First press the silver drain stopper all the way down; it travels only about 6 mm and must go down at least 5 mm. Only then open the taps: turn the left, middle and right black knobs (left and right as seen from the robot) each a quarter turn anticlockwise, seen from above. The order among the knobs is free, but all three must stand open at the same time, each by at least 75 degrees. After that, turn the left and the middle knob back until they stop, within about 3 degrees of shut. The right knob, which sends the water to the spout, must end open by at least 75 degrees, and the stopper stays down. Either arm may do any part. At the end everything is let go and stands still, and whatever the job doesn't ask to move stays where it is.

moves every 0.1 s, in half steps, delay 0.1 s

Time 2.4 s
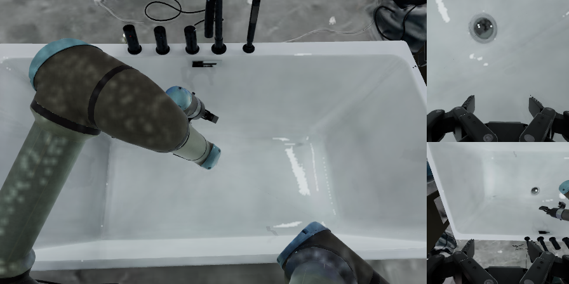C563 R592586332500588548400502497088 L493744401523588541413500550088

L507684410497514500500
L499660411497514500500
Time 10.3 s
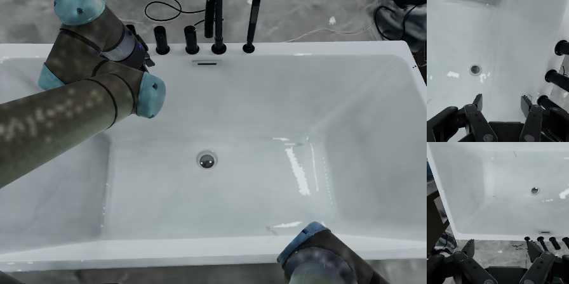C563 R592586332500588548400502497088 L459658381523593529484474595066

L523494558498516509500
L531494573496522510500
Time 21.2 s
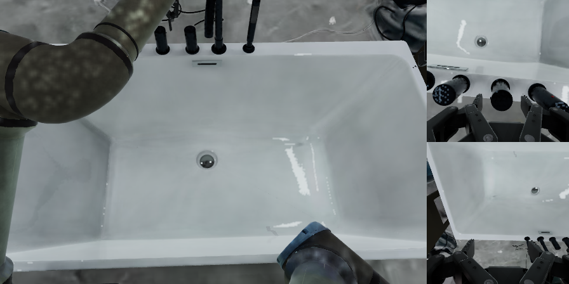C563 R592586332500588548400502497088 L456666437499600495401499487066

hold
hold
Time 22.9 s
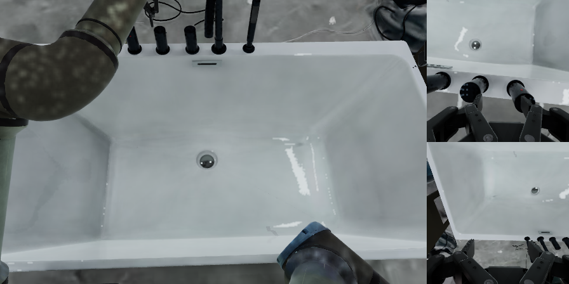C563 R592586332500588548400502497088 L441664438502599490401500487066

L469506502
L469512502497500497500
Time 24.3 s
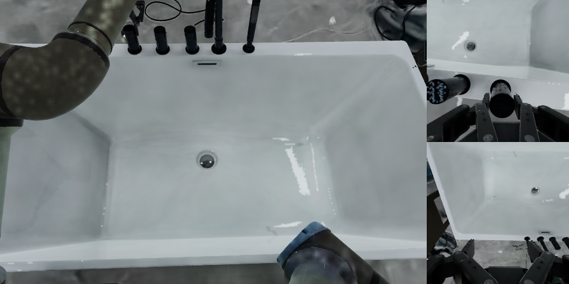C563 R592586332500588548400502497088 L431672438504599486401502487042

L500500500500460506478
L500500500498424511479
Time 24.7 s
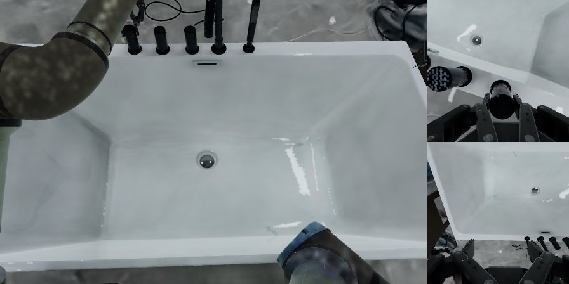C563 R592586332500588548400502497088 L431672438504599487409498458041

L500500500495370517490
L500500500494372519490
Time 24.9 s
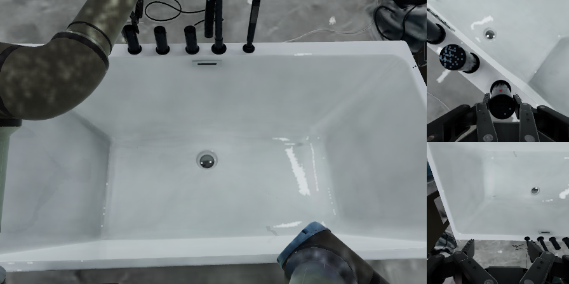C563 R592586332500588548400502497088 L431672438504599487432493427041

L500500500495378517490
L500500500495386517490
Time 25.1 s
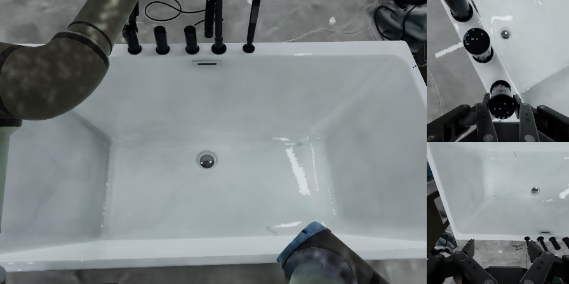C563 R592586332500588548400502497088 L431672438504599486467488406041

L499500501498430509490
L499500501499470504490
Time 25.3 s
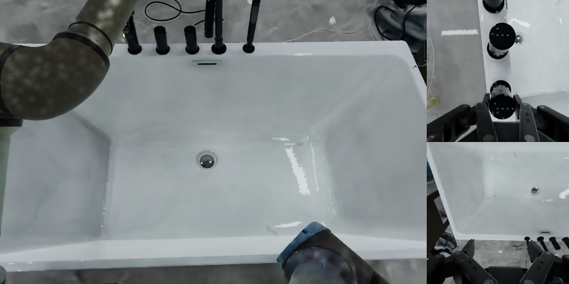C563 R592586332500588548400502497088 L431672438503599486500486401041

hold
hold
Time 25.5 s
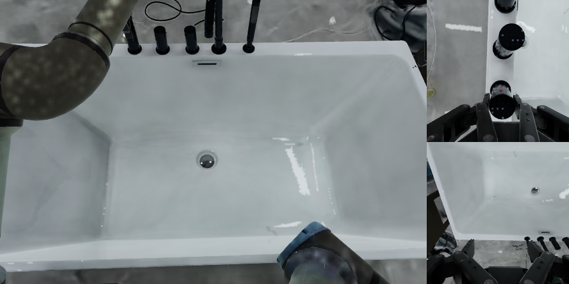C563 R592586332500588548400502497088 L431672438504599486507486401041

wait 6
L500500500502542494490
L500500500504582490490
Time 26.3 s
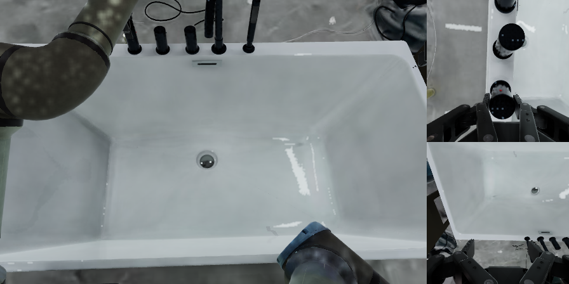C563 R592586332500588548400502497088 L431672438503599486505486401041

L500500500505620483490
L500500500505626483490
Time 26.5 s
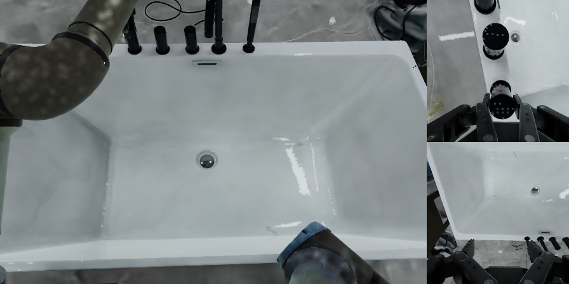C563 R592586332500588548400502497088 L431672438503599486475488404041

L500500500505632483490
L500500500505630483490
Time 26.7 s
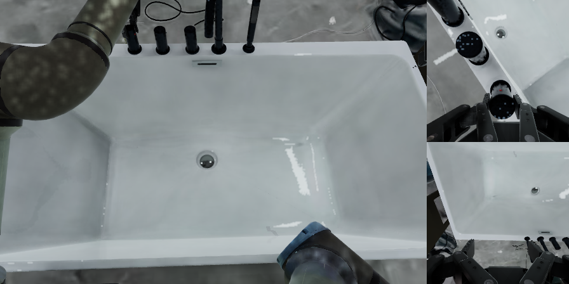C563 R592586332500588548400502497088 L431672438503599486439491421041

L500500500503612484490
L500500500503596487490
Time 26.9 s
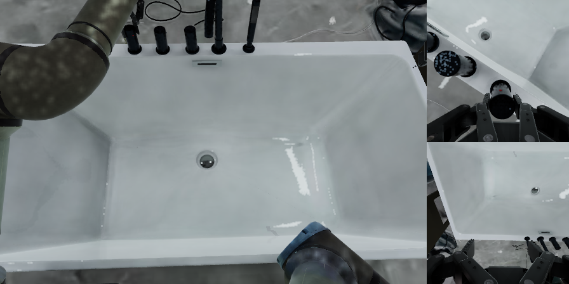C563 R592586332500588548400502497088 L431672438503599487413496451041

L500500500502562491490
L500500500502540494490
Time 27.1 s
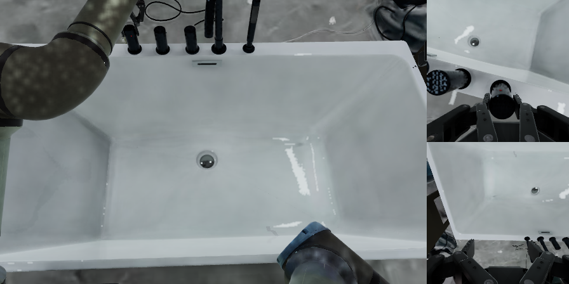C563 R592586332500588548400502497088 L431672438503599486403500477041

L500500500500514497490
hold
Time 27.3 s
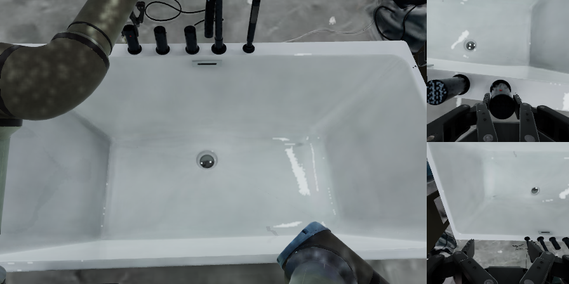C563 R592586332500588548400502497088 L431672438503599487401502488041

L500498500499500499525
L500496500500500500525
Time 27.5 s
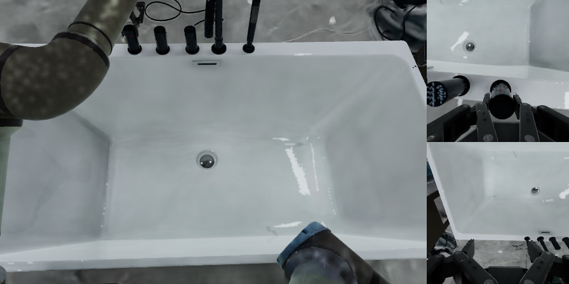C563 R592586332500588548400502497088 L431672438503599486401502489041

L500486503500500500525
L500476503500500500516
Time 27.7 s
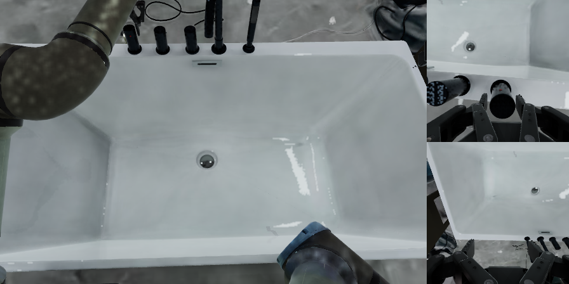C563 R592586332500588548400502497088 L431672438504599486401502489056

L503464505
L503476503
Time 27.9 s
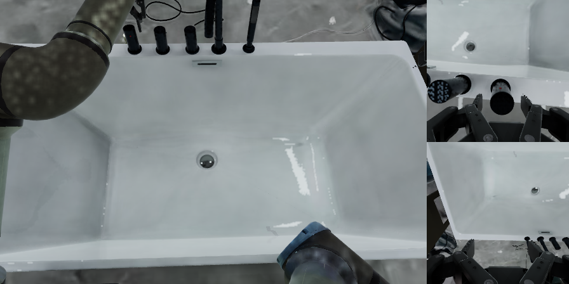C563 R592586332500588548400502497088 L431669438504599487401502489066

L513484501501500501500
L523492499
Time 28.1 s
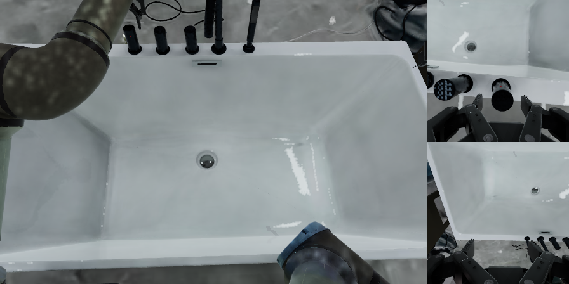C563 R592586332500588548400502497088 L431667439504599487401502489066

L532490497
L533486499504500501500
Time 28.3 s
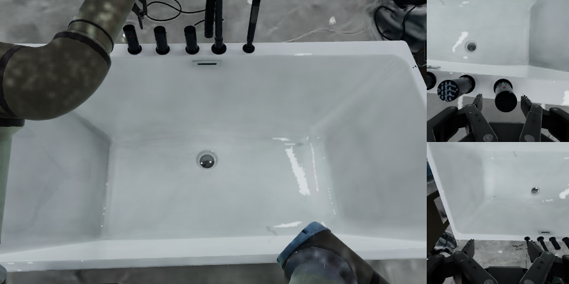C563 R592586332500588548400502497088 L433666438503599487401502489066

L528488498
L528492498
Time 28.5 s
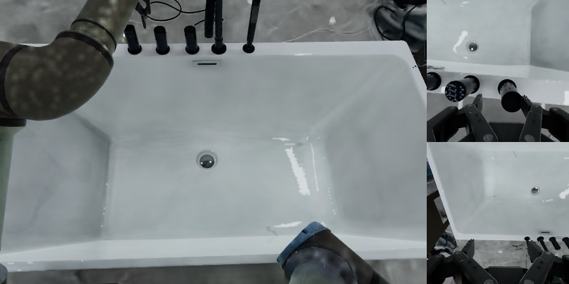C563 R592586332500588548400502497088 L436665438503599488401501489066

L531496498501500501500
L535498496504500501500
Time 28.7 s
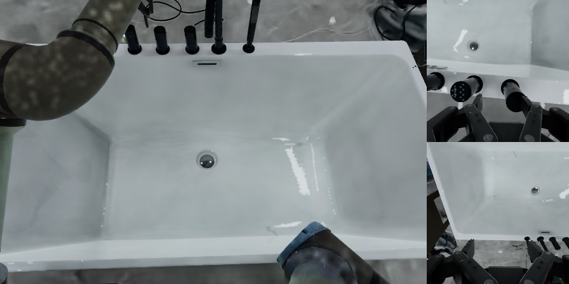C563 R592586332500588548400502497088 L438665438502599489401501489066

L534498498
L534498498504500501500
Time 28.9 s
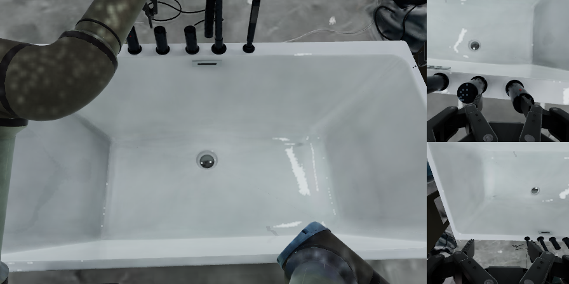C563 R592586332500588548400502497088 L442665438502599490401501489066

L535498499
L537498498503500503500
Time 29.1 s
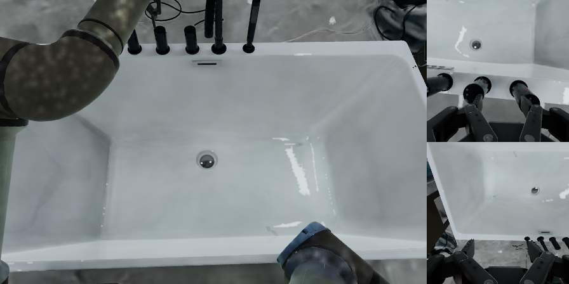C563 R592586332500588548400502497088 L444665438502600491401501489066

L533496499504500501500
L531500498
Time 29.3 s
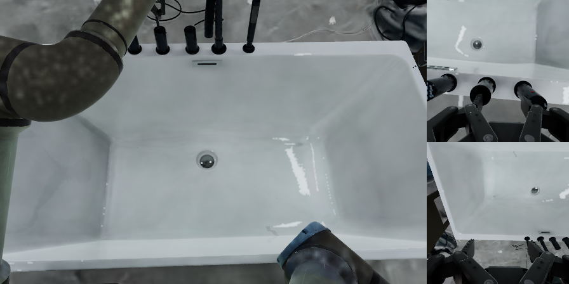C563 R592586332500588548400502497088 L447665438501600492401500489066

L531506498504500501500
L532510497
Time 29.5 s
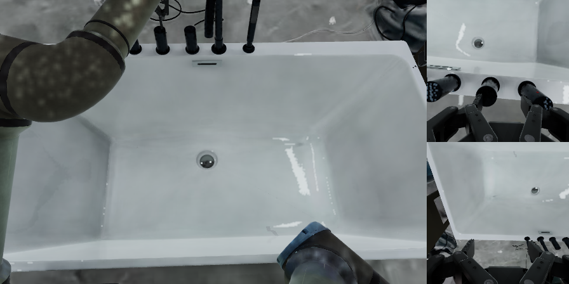C563 R592586332500588548400502497088 L450665438501600493401500489066

L534510498503500503500
L528506498
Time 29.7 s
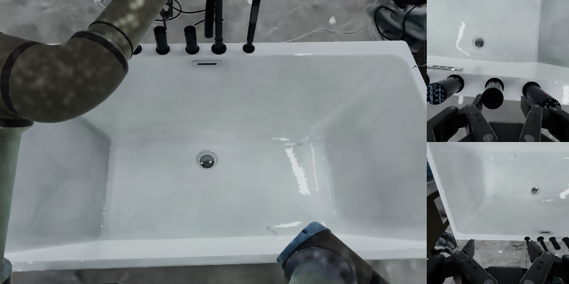C563 R592586332500588548400502497088 L453666437500600494401499489066

L518516497501500501491
L510524498503500500491
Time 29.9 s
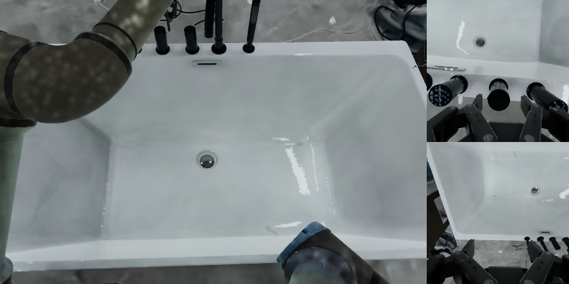C563 R592586332500588548400502497088 L455667437499600495401499489066

L504528498501500501492
L503518500500500500485
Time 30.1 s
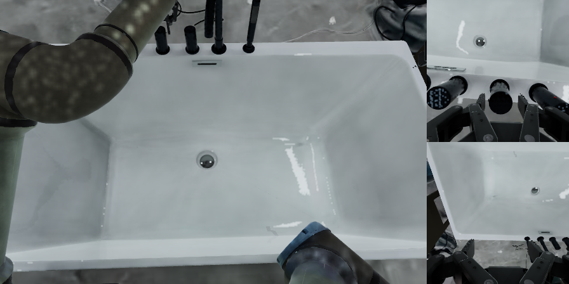C563 R592586332500588548400502497088 L456670437499600495401499489057

L501514499500500500486
L501514499499500499485
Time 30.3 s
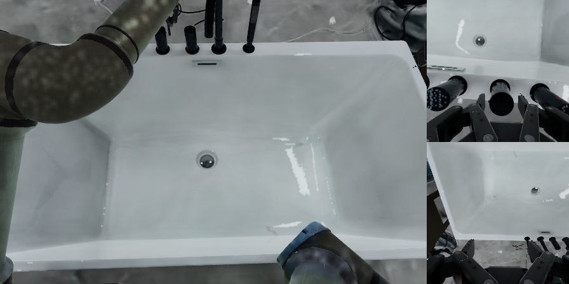C563 R592586332500588548400502497088 L456671437499600495401499489051

L500510497
L501500501500502500478
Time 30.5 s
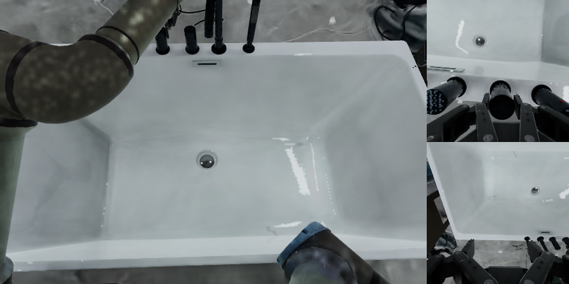C563 R592586332500588548400502497088 L456672437499600495401499489043

L499504499500502500478
L499500501501544499479
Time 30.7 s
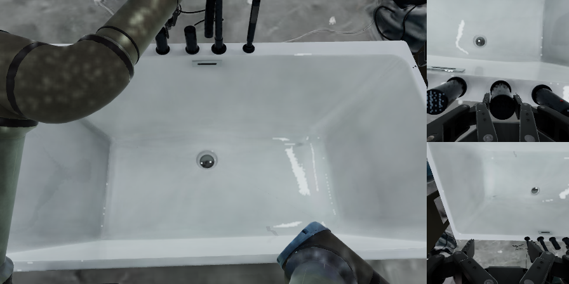C563 R592586332500588548400502497088 L456672437499600495401499489041

L500500500501586496480
L500500500500622494479
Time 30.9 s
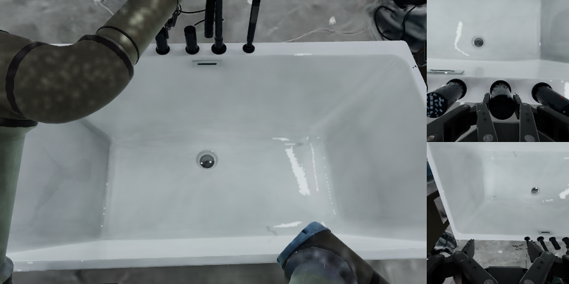C563 R592586332500588548400502497088 L456672437499600495400499503041

L500500500500626494479
L500500500498630493490
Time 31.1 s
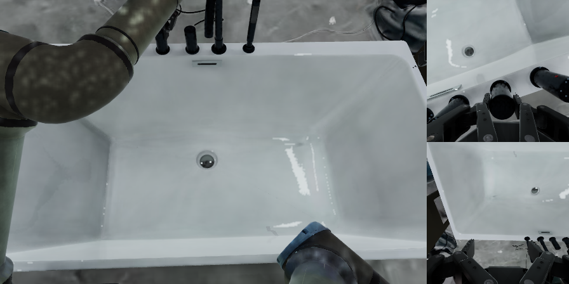C563 R592586332500588548400502497088 L456672437499600496409501541041

L500500500498630493490
L500500500500614494490
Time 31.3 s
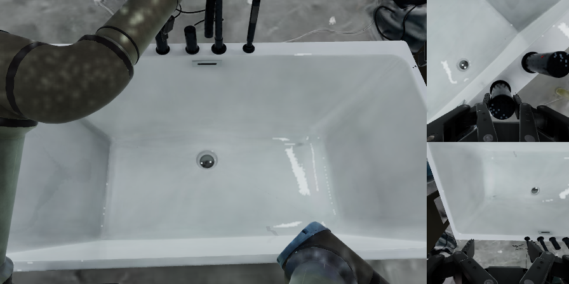C563 R592586332500588548400502497088 L456672437499600495432503574041

L500500500498596496490
L500500500500562497490
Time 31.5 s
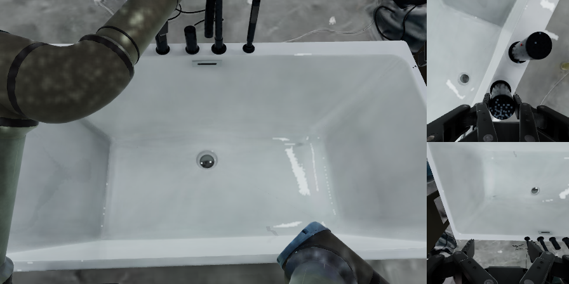C563 R592586332500588548400502497088 L456672437500600495462504593041

L500500500499540499490
L500500500501514499490
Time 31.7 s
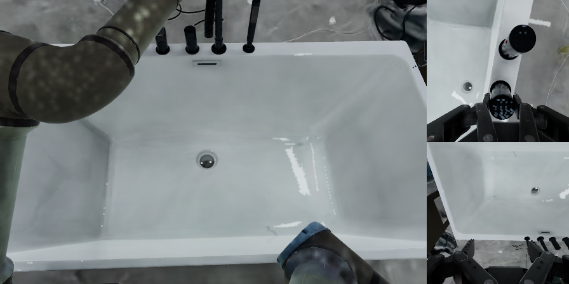C563 R592586332500588548400502497088 L456672437500600495481505598041

hold
L500498500500500500525
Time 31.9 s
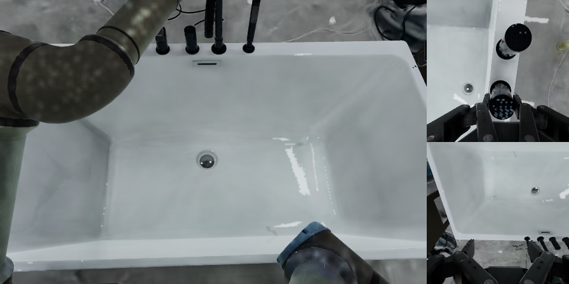C563 R592586332500588548400502497088 L456672437500600495485505599041

L500496500500500500525
L500484500500500500531
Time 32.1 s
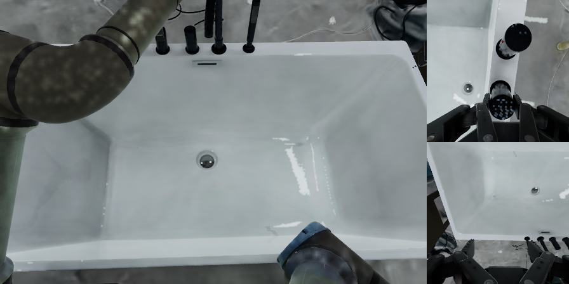C563 R592586332500588548400502497088 L456672437500600495485505599045

L500476500500500500523
L500464500500500500509
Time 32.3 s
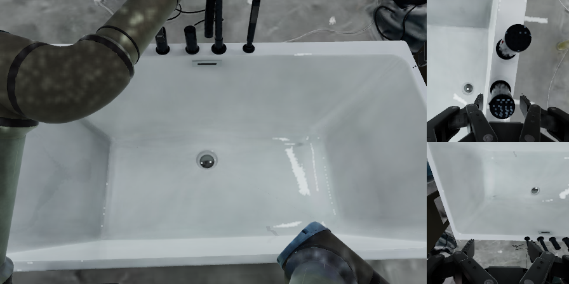C563 R592586332500588548400502497088 L456671437500600495485505599067

L501464501
L503462500
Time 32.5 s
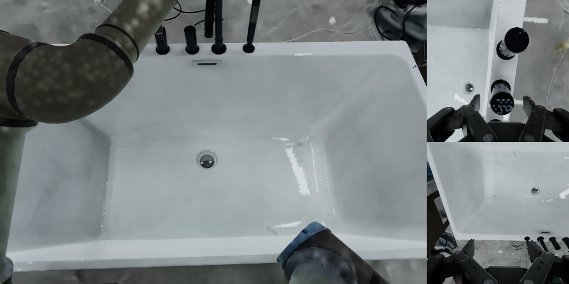C563 R592586332500588548400502497088 L456668437500600495485505599072

L500464500
L501474499
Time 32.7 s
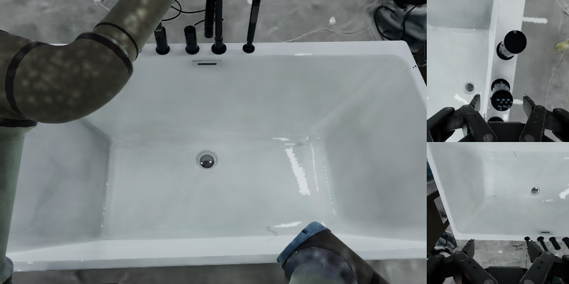C563 R592586332500588548400502497088 L456665437500600495485505599072

L501478493500500500516
L502478483500500500516
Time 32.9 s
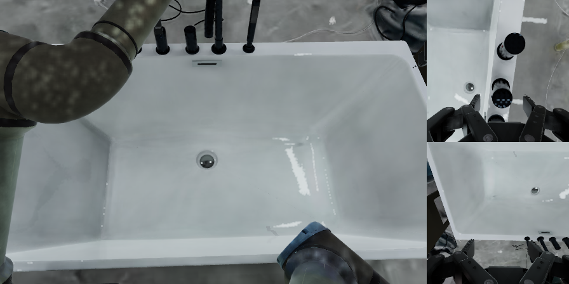C563 R592586332500588548400502497088 L456663437500600495485505599072

L501472477500500500515
L503472476
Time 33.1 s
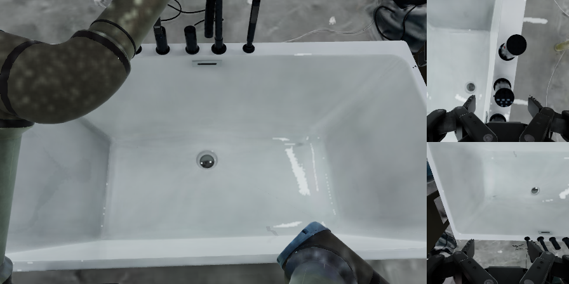C563 R592586332500588548400502497088 L456661435499600495485505599087

L503472479
L504474477
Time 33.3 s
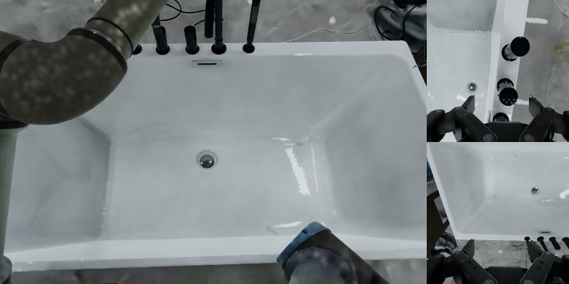C563 R592586332500588548400502497088 L456659433499600495485505599088

L503474479
L503476479
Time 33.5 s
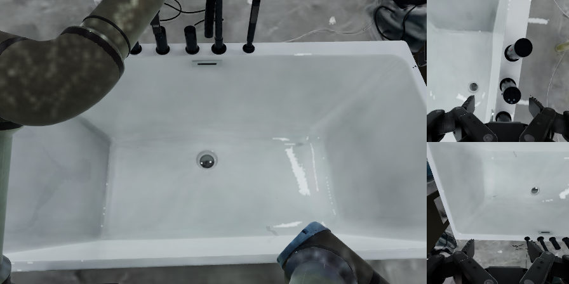C563 R592586332500588548400502497088 L456657431499600495485505599088

L501484487
L502492494
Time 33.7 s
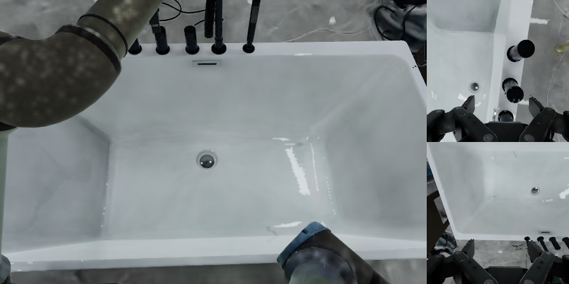C563 R592586332500588548400502497088 L456655429499600495485505599088

hold
hold
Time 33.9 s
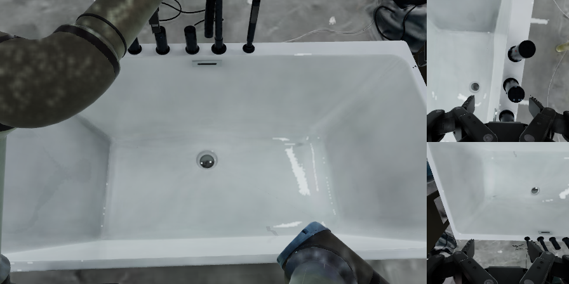C563 R592586332500588548400502497088 L456654429499600495485505599088

hold
hold
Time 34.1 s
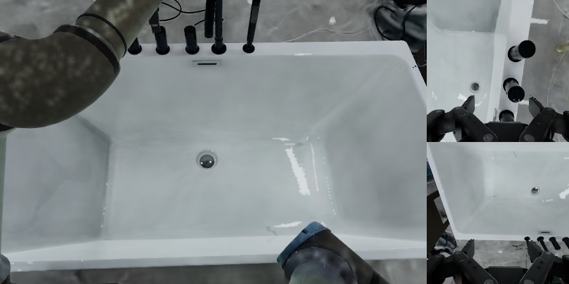C563 R592586332500588548400502497088 L456654429499600495485505599088

hold
hold
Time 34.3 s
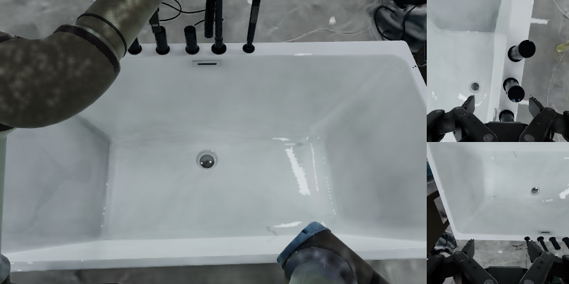C563 R592586332500588548400502497088 L456654429499600495485505599088

hold
hold
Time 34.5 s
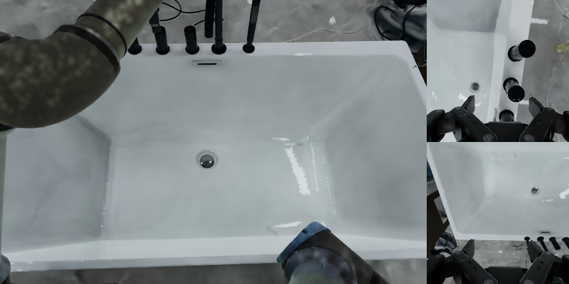C563 R592586332500588548400502497088 L457654429499600495485505599088

hold
hold
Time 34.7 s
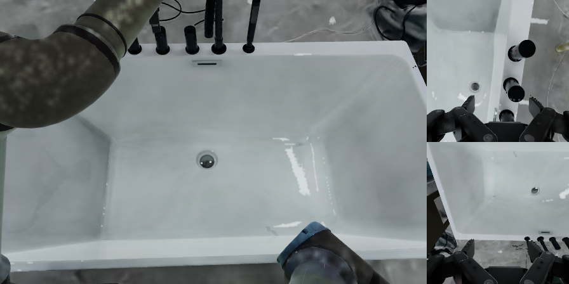C563 R592586332500588548400502497088 L457654429499600495485505599088

hold
hold
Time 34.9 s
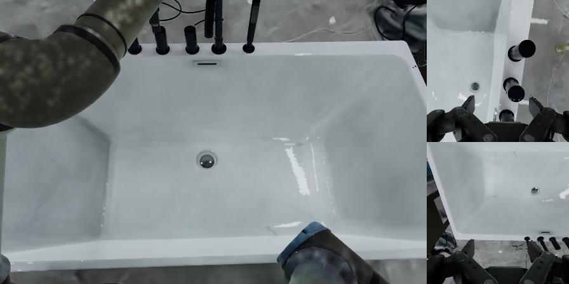C563 R592586332500588548400502497088 L457654429500600495485505599088

done
